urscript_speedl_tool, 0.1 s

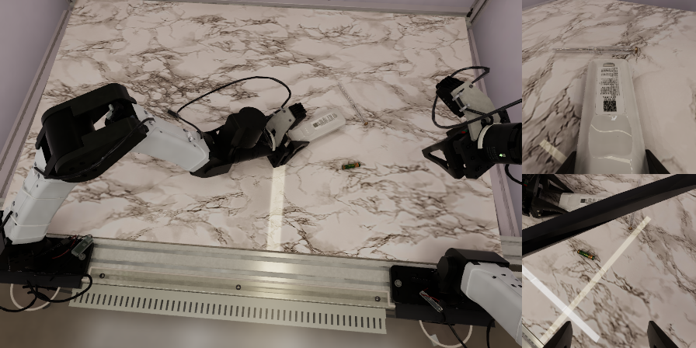R 307 519 291, -34 82 46, 81 1 59, 59. L 87 703 417, 82 39 42, 46 0 -89, 51. Camera 716, 0 91 41, 100 0 0

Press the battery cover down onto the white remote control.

speedl(in_tool([0.000, 0.000, 0.000, 0.00, 0.00, 0.00]), a=5) # right
rq_move(93) # right
speedl(in_tool([0.006, -0.001, -0.006, 0.04, -0.03, 0.03]), a=5) # left
rq_move(24) # left
